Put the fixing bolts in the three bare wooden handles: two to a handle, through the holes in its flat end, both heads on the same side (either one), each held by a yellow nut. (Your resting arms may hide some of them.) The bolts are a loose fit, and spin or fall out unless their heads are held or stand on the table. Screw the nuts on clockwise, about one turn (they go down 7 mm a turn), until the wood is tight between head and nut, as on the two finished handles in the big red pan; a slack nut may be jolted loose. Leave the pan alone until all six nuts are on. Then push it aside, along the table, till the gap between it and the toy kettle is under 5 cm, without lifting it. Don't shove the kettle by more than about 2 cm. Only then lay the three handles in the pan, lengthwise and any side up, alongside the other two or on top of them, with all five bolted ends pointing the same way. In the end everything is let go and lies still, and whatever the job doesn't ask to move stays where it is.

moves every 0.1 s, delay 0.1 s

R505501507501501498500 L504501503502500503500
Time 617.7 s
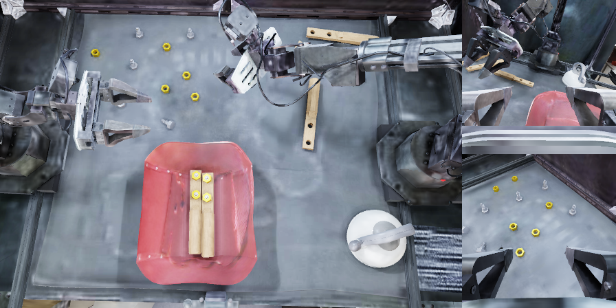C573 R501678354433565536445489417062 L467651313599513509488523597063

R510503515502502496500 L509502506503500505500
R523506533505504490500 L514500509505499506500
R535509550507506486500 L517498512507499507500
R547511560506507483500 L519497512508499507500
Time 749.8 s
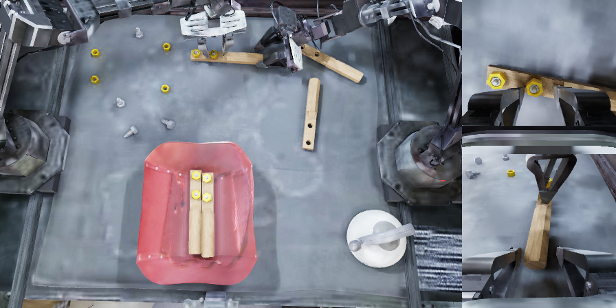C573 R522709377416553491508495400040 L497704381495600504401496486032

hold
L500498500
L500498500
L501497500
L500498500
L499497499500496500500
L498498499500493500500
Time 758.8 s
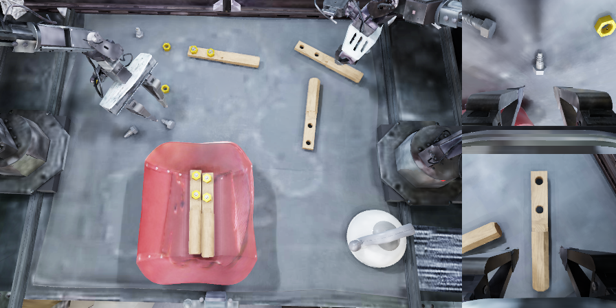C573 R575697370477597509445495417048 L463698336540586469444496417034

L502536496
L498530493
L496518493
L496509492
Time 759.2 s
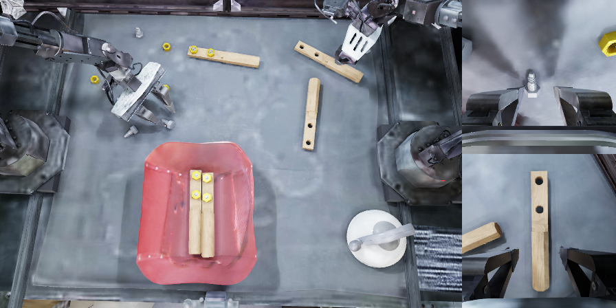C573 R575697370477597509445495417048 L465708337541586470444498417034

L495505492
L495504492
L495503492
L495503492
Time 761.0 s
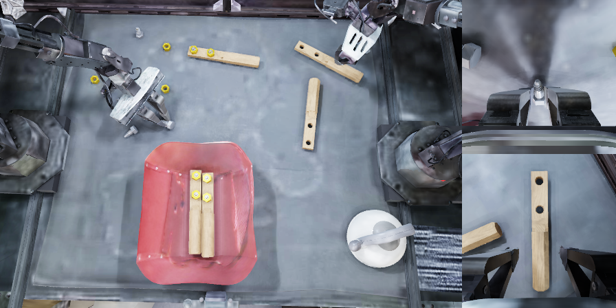C573 R575697370477597509445494417048 L464709335539587469443496418009

L505444504503506503492
L512451512513520512492
L516466518521534520492
L520483522528541523492
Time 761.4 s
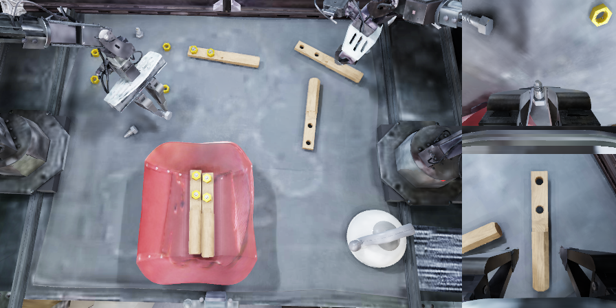C573 R575697370477597509445494417048 L466694336526592470433494426009

L520493526532542522493
L522497528535541517493
L523496528537541514493
L526495528539541508493
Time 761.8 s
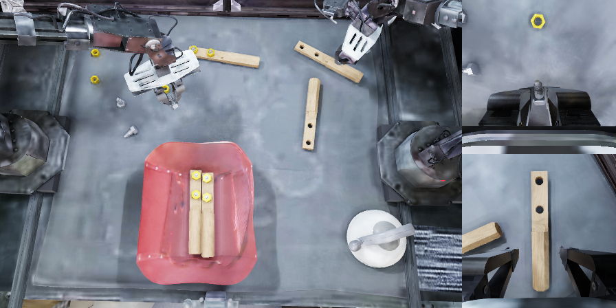C573 R575697370477597509445494417048 L473691342494600503406495466009

L527494528540542504493
L528494528540542498493
L527494526539543495493
L527495525538543490493
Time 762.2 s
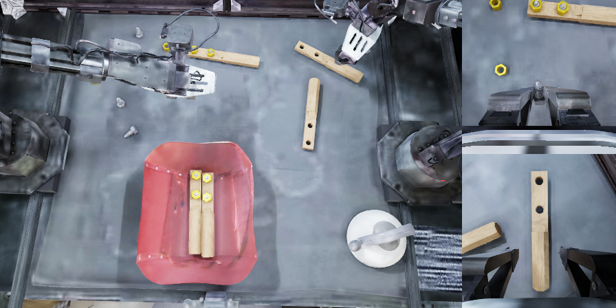C573 R575697370477597509445495417048 L482690349504587550401497513009

L525492523534538487493
L520491514524530489492
L517493512520525490492
L515496509517523489492
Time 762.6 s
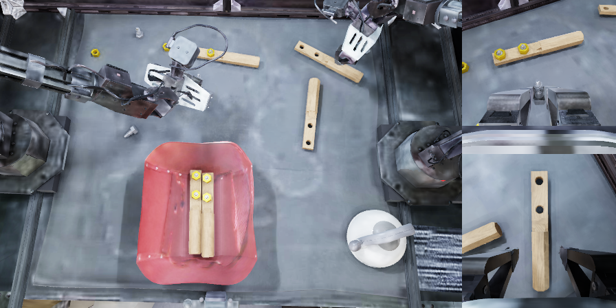C573 R575697370477597509445495417048 L489690354538562568413499550009

L513499515518522489492
L513504513516523490492
L512519511515523489492
L512532511515522488492
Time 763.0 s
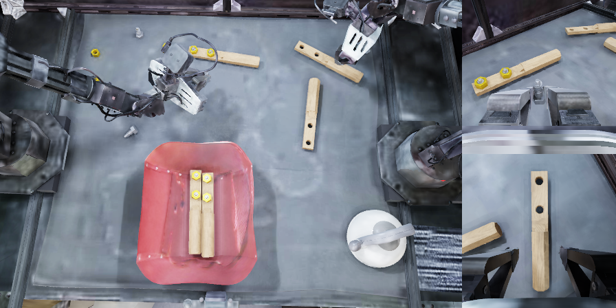C573 R575697370477597509445495417048 L493691356563542565428501569009

L508532506511515493492
L504523503506508496492
L502513501502503498492
L501508502
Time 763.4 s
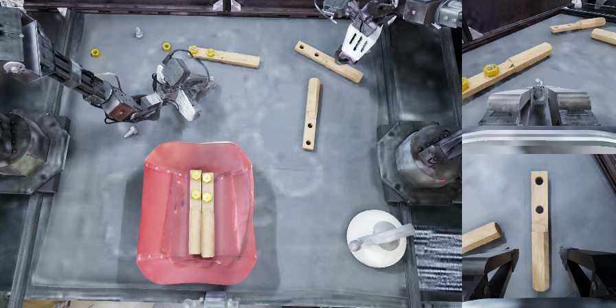C573 R575697370477597509445495417048 L495702357576530557440499580009

L500502504
L501498505
L501497505
L501497505
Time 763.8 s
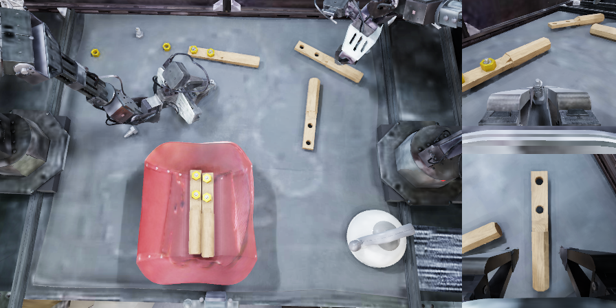C573 R575697370477597509445495417048 L495703357576530557441499580009

L501496505
L501496505
L501498504
L501497503
L502498502
L502499501
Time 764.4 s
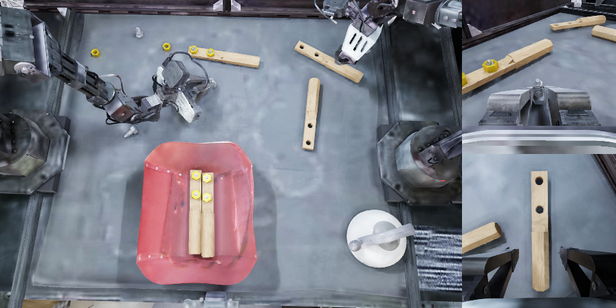C573 R575697370477597509445495417048 L495703358576529557440499580009

hold
hold
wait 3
L500499500500500500524
L500499500500500500524
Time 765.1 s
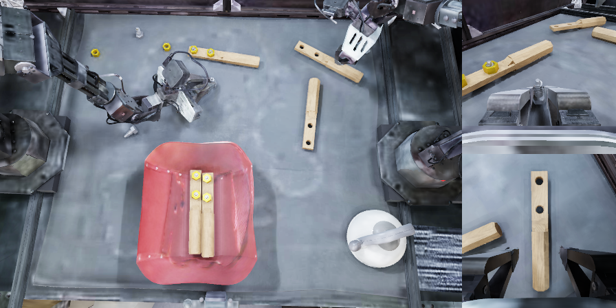C573 R575697370477597509445494417048 L495703358576529558440499580011

L500500500500500500518
hold
hold
hold
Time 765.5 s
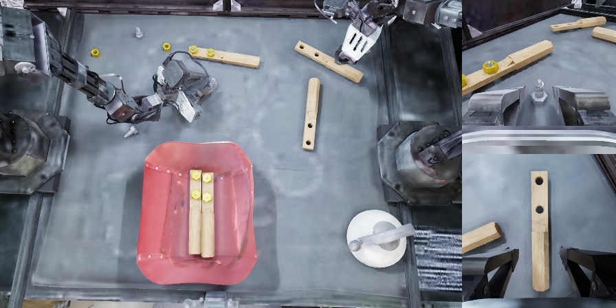C573 R575697370477597509445494417048 L495703358576529558440499580031

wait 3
L495495496
L490490493
L486472491
L486457487500500501500
L474459488493492510500
L476476488491491511500
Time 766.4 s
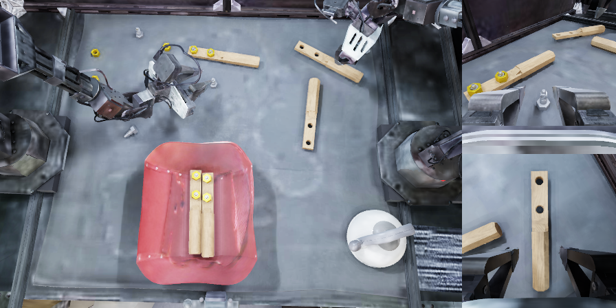C573 R575697370477597509445494417048 L491693357574531560437498578031

L472486491488488512500
L474493490488489511500
L471495491485486511500
L474498488483487510500
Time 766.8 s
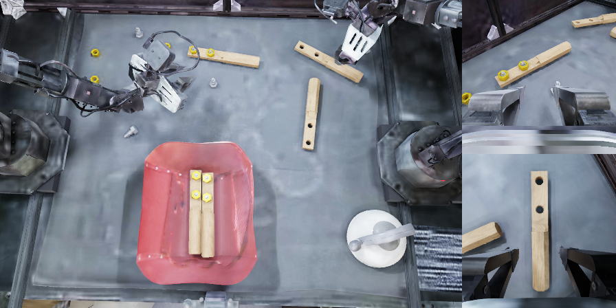C573 R575697370477597509445494417048 L481688356558549565427495568031

L473498490482484510500
L477499488483485509500
L471499488480482510500
L477499488482485507500
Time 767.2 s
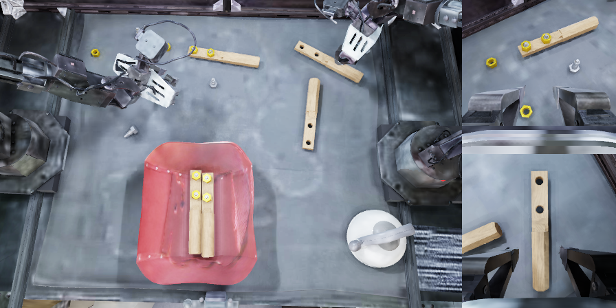C573 R575697370477597509445494417048 L469689354534571561416494554031

L467499488476480509500
L456499489469475510500
L447499488464470511500
L448499487462469507500
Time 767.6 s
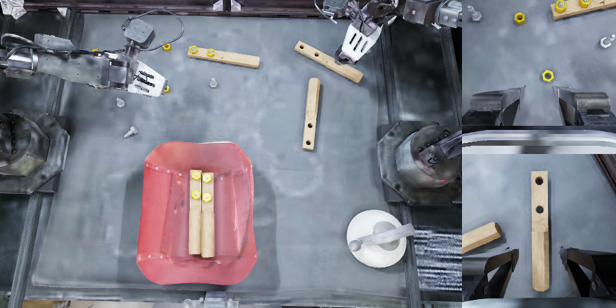C573 R575697370477597509445494417048 L456690353511589544406494535031

L450499486462470504500
L467505490473478501500
L483511494484487500500
L495510495493496499500
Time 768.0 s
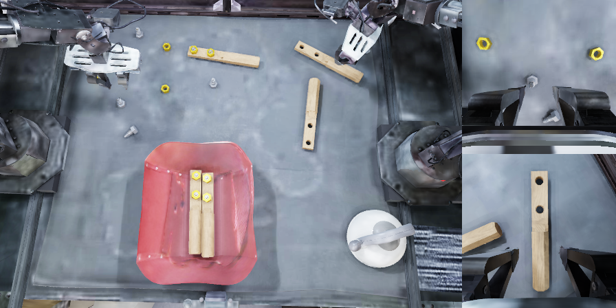C573 R575697370477597509445494417048 L440691351496600508400496505031

L497509496497499500500
L498506498
L499505499
L499504499
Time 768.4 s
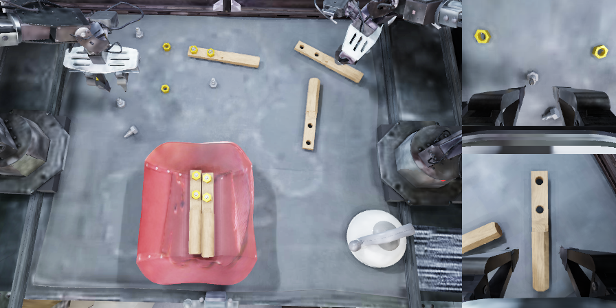C573 R575697370477597509445494417048 L439693350497600504400497503031

L499504499
L499504499
L499502499
hold
hold
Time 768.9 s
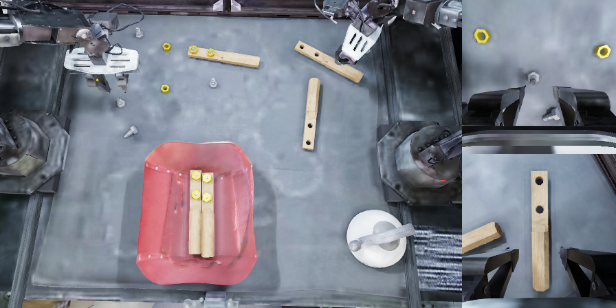C573 R575697370477597509445494417048 L439694350496600504400496503031

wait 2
L497505497
L494510493
L494521494
L496530495
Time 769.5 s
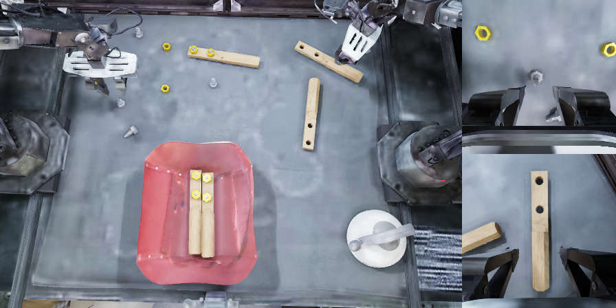C573 R575697370477597509445494417048 L438697349496600504400496503031

L498529497
L500522498
L501512498
L500505498
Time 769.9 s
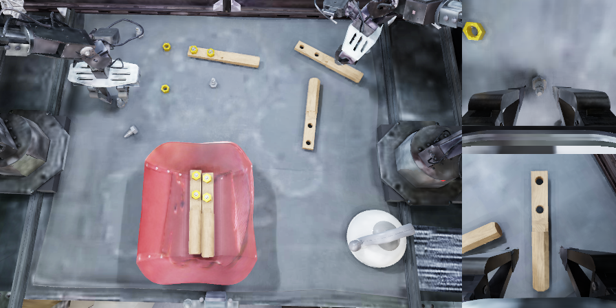C573 R575697370477597509445494417048 L437705349496600504400496503031

L501502498
L501501498
L501501498
L500501498
hold
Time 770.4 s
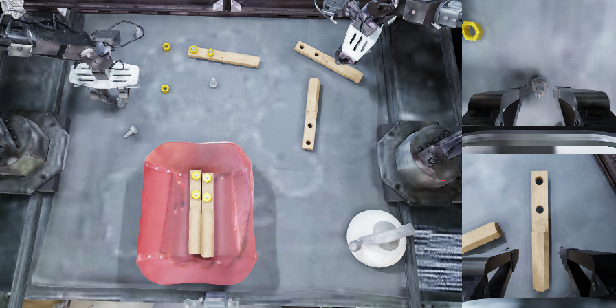C573 R575697370477597509445494417048 L437706348496600504400496503031

hold
hold
R500507501 L500500499500500500469
R500514500 L500500499500500501469
R500528500 L500500500500500500482
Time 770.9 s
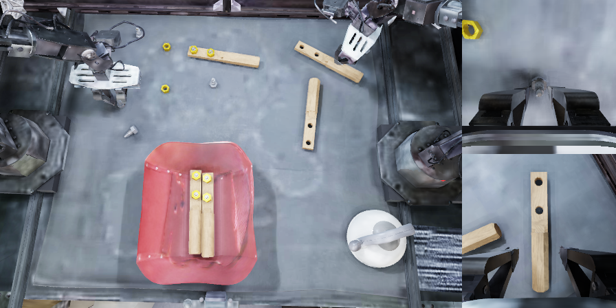C573 R575697370476597510445495417048 L437706348496600504400496503014

R500538499 L500500500500500500491
R501535499 L500500500500500500491
R501526499 L500500500500500500491
R501515498 L500491500
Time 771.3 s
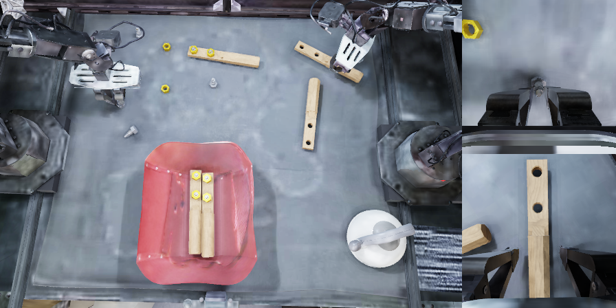C573 R575707371476597510444495417048 L437706348496600504400496503010

R502508498 L500482500
R501504497 L509462503
R501503497 L519445507501499498491
R501503497 L543456514501497498491
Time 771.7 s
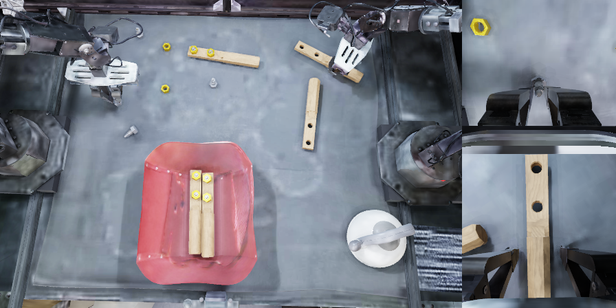C573 R575709371476597510444495417048 L437699348494600503400494503010

R502503497 L563474520501495498491
R501503498 L576489523501495499491
R501502499 L579494523501495499491
L579498523501495498491
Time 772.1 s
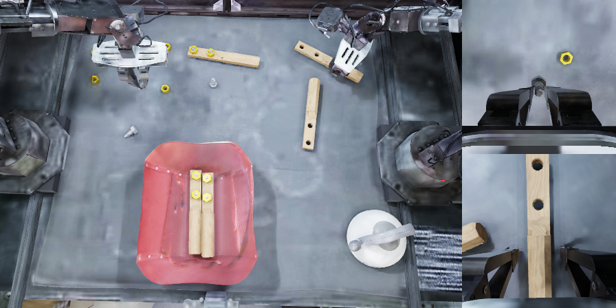C573 R575710370477597509444495417048 L457692353494600502400494498010

L579500523501495498491
L561517518501497498491
L544532513501498498491
L525530508502498497491
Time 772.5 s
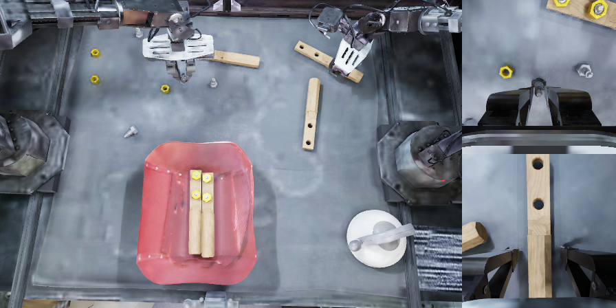C573 R575710370477597509444495417048 L479697359493600502401493493010

L514519506502499497491
L509507504502499497491
L505502504
L504498503
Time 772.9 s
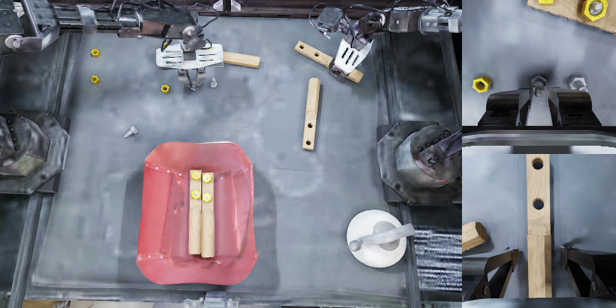C573 R575710370477597509445495417048 L483706360493600502401494492010

L503498503
L502498502
L502498502
L502498502
L502498502
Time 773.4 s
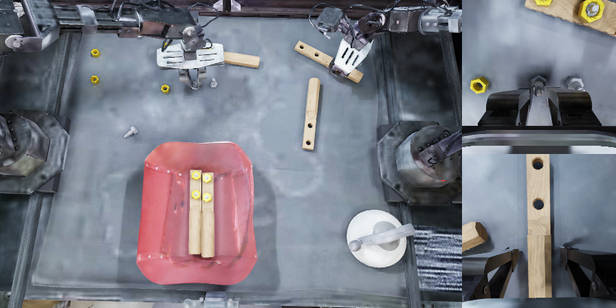C573 R575710370477597509445495417048 L484706360494600503401495491010

L502498501
L501498501
L501498501
L501498500
L501498500
L501498500
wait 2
L501498500
R500500500500500500460 L501498500500500499523
R499500500500500500460 L501498500500501499523
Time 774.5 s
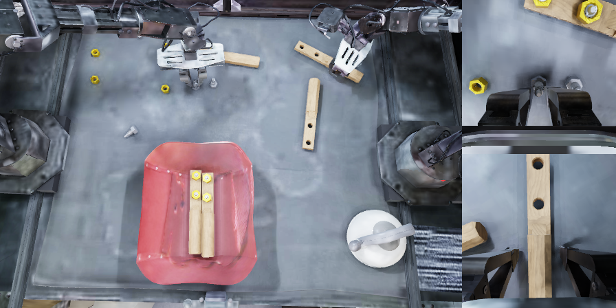C573 R575710370477597509445495417035 L484706360495600503401495491014

R499500500500501500466 L501498500500500500518
R499500500500501500475
R500500500500500500475 L500491500
R500500500500500500475 L501484500
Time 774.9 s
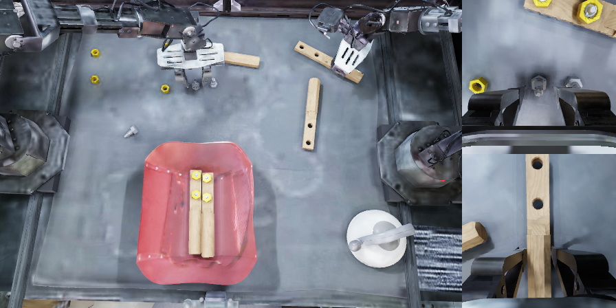C573 R575710370477597509444495417026 L484706360494600503401495491032

R499492500 L496465501
R500485500 L492447502501499498500
R499465501 L469455503501496498500
R497446505 L446472505500492498500
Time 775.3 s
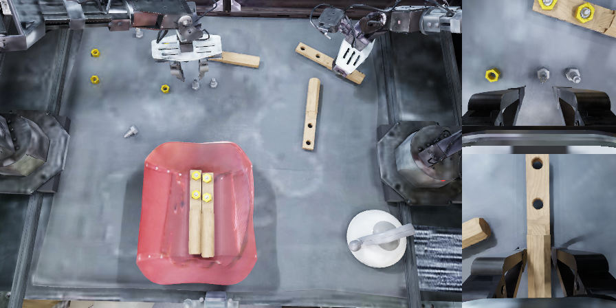C573 R576708369478597507444493417026 L482695360494600503401495491032

R479443504503492501490 L429490507500489500505
R462450501502485501490 L423498507500488501505
R442468498502476501490 L423501505500489501506
R431482496502472501490 L423502504500490501500
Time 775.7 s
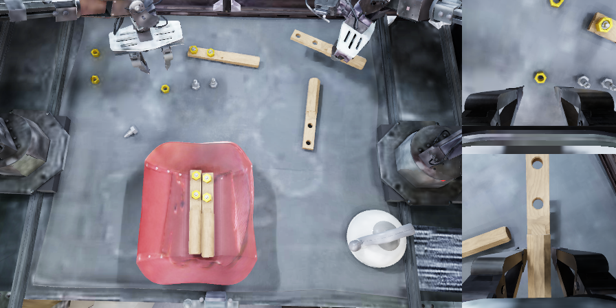C573 R568693369477597505454494412026 L460690362495600503402496479037

R427492494501470501490 L423503504499490501500
R425494494501470501490 L422504503499489501500
R431498495501472502490 L427505501499489501505
R437502496501475502490 L431507501499490501505
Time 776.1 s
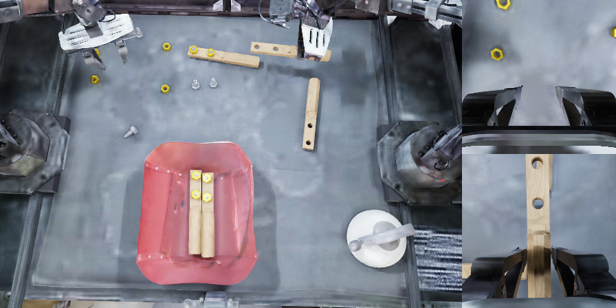C573 R545691368476597497488494401026 L434689365496600503405497468040

R458507499501484502490 L452513499498493501500
R476510500501492501490 L471519498498496501500
R489504503501497502490 L487517497
R493498504 L493512496
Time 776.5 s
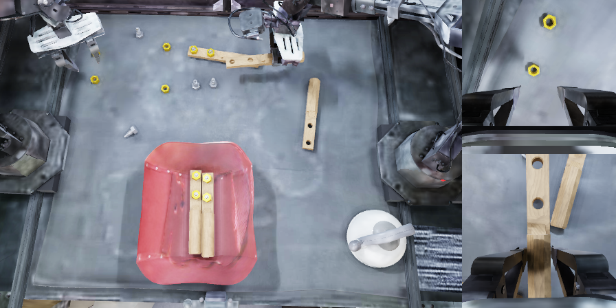C573 R532696367478597492506493400026 L419691366496600503408498461043

R493494503 L495508496498499502500
R494494503 L495507496497499502500
R495493503 L495507496497499502500
R496494503 L495507496497499502500
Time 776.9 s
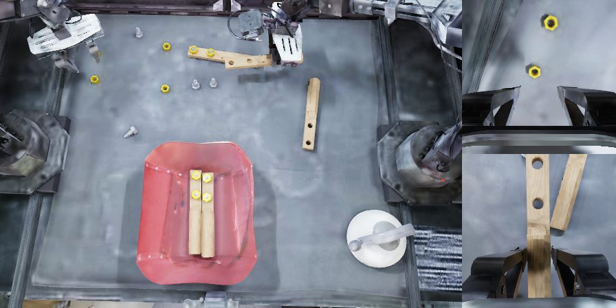C573 R532696367477597492507493400026 L419692366496600504408498461043

R496494502 L496506497
R497495502 L497504498
R498496501 L498502499
R499498500
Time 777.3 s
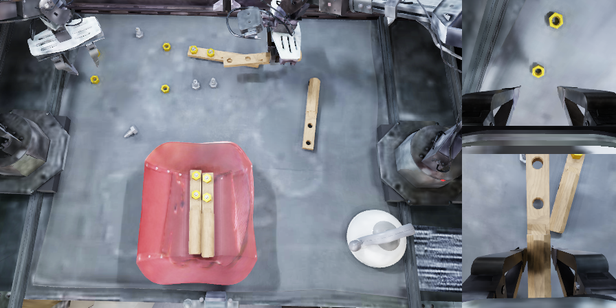C573 R531695368476597493507494400026 L418694365495600501408496461043

hold
R500498501
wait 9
R493501497 L500508500
R486502495 L500516500
R476504491 L500529499
R470508488 L500538499
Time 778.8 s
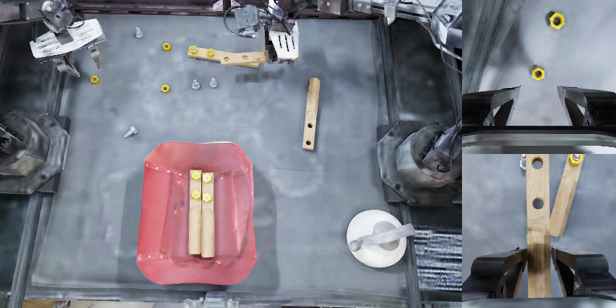C573 R528694368475597494507495400026 L418697366495600501408496461043

R467511486 L499534499500499500500
R467511486499501498490 L499526499
R467511487 L499514498
R468511487 L499506498
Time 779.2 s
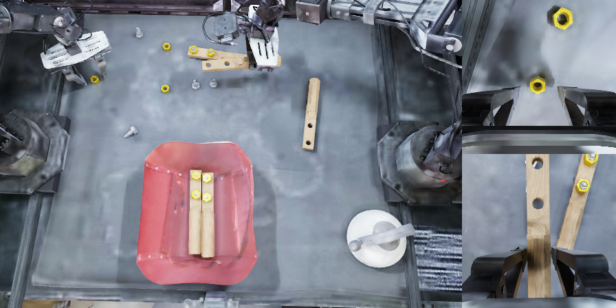C573 R517695364475597494507495400026 L418707366495600502409496460043

R476515490 L499503498
R484519493 L499502498
R493519496 L499502498
R497517498 L500501498
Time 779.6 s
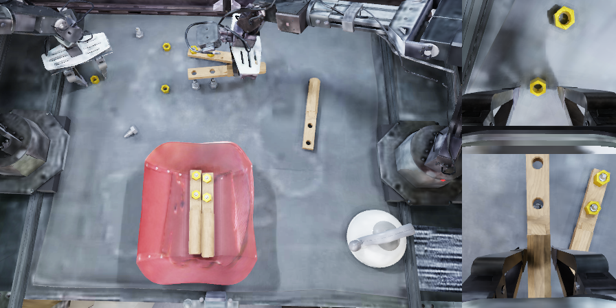C573 R509698361476597493507495400026 L418708366495600502409496460043

R499512499
R500510498
R501509497
R501508498
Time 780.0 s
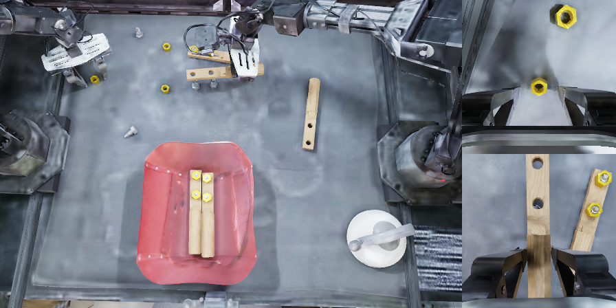C573 R508700361475597494507496400026 L418709366494600501409496460043

R501508497
R501507498
R500505498
R501503498
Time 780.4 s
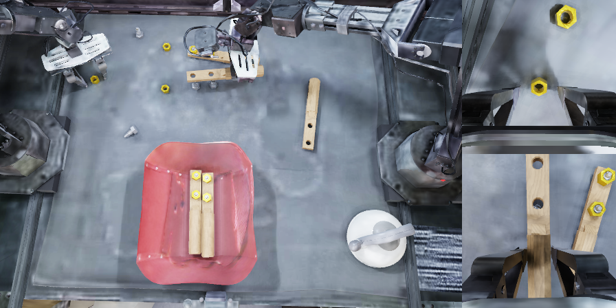C573 R508701361476597493507495400026 L418709366494600502409496460043

hold
hold
hold
L500500500500500500460
R502501500 L499500500500500500460
